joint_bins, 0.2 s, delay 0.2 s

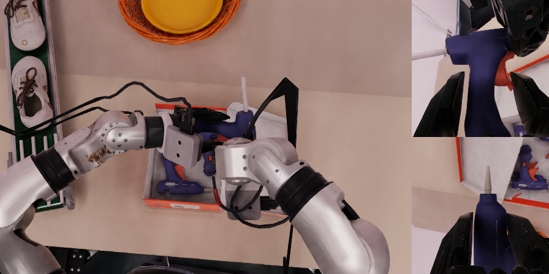R joints -137 -48 113 7 5 -45 65, 301 -70 266, 35 -12 -93, -11 98 -17, 30. L joints -92 64 -79 -1 -46 -8 -31, 331 -19 286, 28 -89 -36, -76 2 -65, 40. Camera 78 -32 1002, 32 5 -95, 14 -99 0

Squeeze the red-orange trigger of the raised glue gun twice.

128 128 128 128 128 127 129 0 129 128 128 129 129 126 127 0
